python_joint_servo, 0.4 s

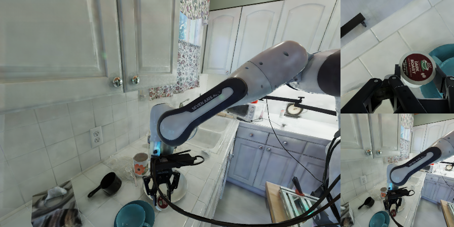R joints 8 23 7 -108 20 122 44, 561 217 117, -21 30 -93, 67 74 9, 50. Camera 392 540 579, 40 -85 -33, -90 -44 4
arm.servo_j([0.140, 0.406, 0.115, -1.877, 0.353, 2.131, 0.768])
arm.gripper.move(0.050)

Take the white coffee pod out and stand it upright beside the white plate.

arm.servo_j([0.007, 0.518, 0.126, -1.820, 0.546, 1.909, 0.701])
arm.gripper.move(0.009)
